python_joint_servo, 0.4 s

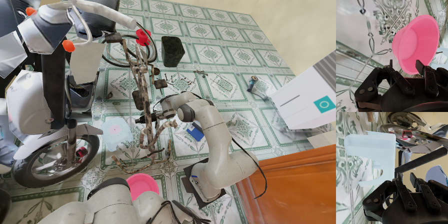R joints -2 82 3 -81 90 96 -76, 553 -121 176, 4 100 -4, -2 4 100, 29. L joints -73 62 -42 -107 65 110 -92, -121 -71 197, 46 23 -86, 77 38 51, 61. Camera 80 1 1229, 39 -34 -86, -38 -91 18
right.servo_j([-0.031, 1.433, 0.060, -1.417, 1.566, 1.683, -1.324])
right.gripper.move(0.029)
left.servo_j([-1.271, 1.074, -0.724, -1.863, 1.139, 1.928, -1.604])
left.gripper.move(0.061)

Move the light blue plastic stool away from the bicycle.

right.servo_j([0.030, 1.570, 0.073, -1.213, 1.589, 1.745, -1.238])
right.gripper.move(0.086)
left.servo_j([-1.269, 1.075, -0.726, -1.863, 1.139, 1.928, -1.604])
left.gripper.move(0.060)
